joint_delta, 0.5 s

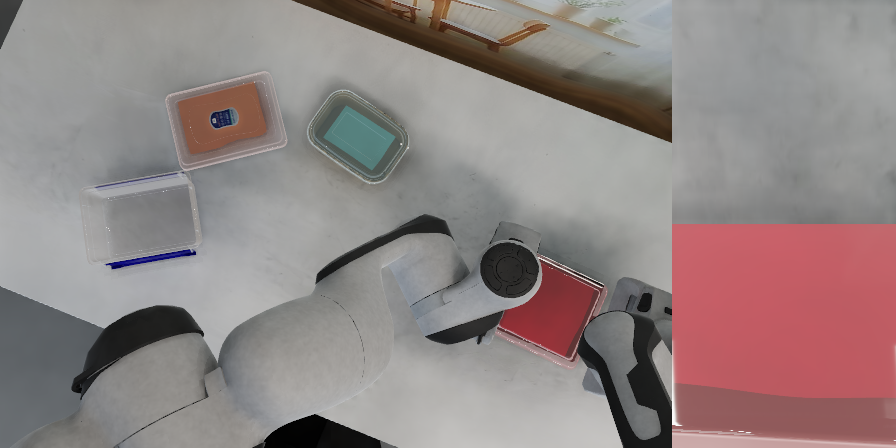R joints -43 38 16 -115 2 144 -78, 520 -462 32, -2 23 -97, 100 2 -2, 22. L joints -26 51 -18 -91 6 150 -88, 526 -276 49, 1 -25 -97, 100 3 0, 20. Camera 438 -14 973, 8 4 -100, 40 -92 0

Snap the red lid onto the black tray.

R493490508486512510496500 L489502504497508500497501
